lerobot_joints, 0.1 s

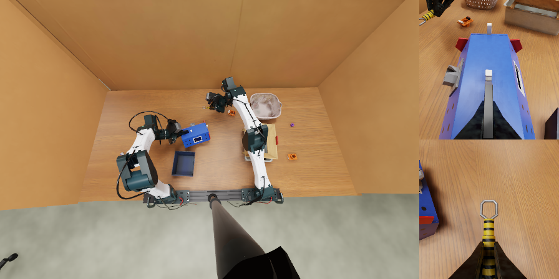R joints 17 149 145 -64 -37 -60, 520 12 120, 12 66 -74, 99 -12 5, 11. L joints 12 100 63 -43 60 79, 347 176 131, 26 -84 -48, -95 -31 2, 6. Camera 19 35 896, 35 -1 -94, -2 -100 0
{"right_j1.pos": 17.3, "right_j2.pos": 149.0, "right_j3.pos": 145.2, "right_j4.pos": -64.1, "right_j5.pos": -37.3, "right_j6.pos": -60.0, "right_grip.pos": 12, "left_j1.pos": 12.0, "left_j2.pos": 100.4, "left_j3.pos": 62.7, "left_j4.pos": -43.3, "left_j5.pos": 60.4, "left_j6.pos": 79.2, "left_grip.pos": 6}

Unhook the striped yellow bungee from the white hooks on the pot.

{"right_j1.pos": 14.9, "right_j2.pos": 154.7, "right_j3.pos": 141.5, "right_j4.pos": -58.3, "right_j5.pos": -39.1, "right_j6.pos": -57.0, "right_grip.pos": 0, "left_j1.pos": 12.0, "left_j2.pos": 100.4, "left_j3.pos": 62.7, "left_j4.pos": -43.3, "left_j5.pos": 60.4, "left_j6.pos": 79.2, "left_grip.pos": 0}
